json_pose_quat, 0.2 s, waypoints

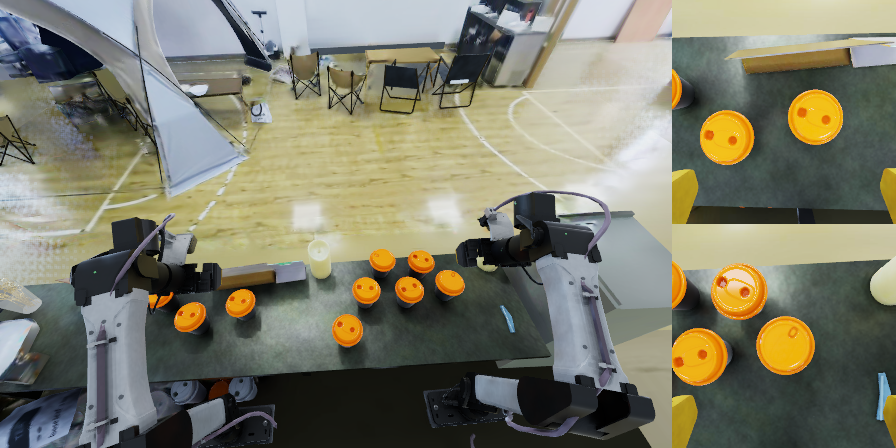R 285 -362 279, 47 2 -88, -2 -100 -3, 94. L 269 358 297, 45 0 -89, 1 -100 0, 94. Camera -61 28 850, 65 -3 -76, -7 -100 -2
{"right": {"position": [0.285, -0.362, 0.279], "rotation": [0.014, -0.970, 0.016, -0.240], "gripper": 0.094}, "left": {"position": [0.269, 0.358, 0.297], "rotation": [0.002, -0.972, -0.003, -0.233], "gripper": 0.094}}

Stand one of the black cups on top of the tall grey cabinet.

{"right": {"position": [0.291, -0.365, 0.261], "rotation": [0.049, -0.957, -0.008, -0.287]}}
